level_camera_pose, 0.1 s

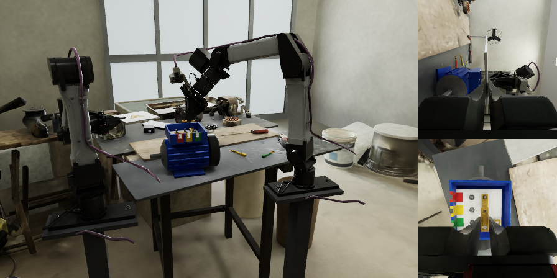R -73 288 1082, -67 73 -13, -26 -6 96, 15. L -311 295 1086, 57 1 82, -1 -100 2, 4. Camera 484, 0 32 95, 100 0 0
R482572521433573487474494596015 L422574522557501582499400502004

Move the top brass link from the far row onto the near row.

R483571517433573487474494596000 L422574522557501582499400502000
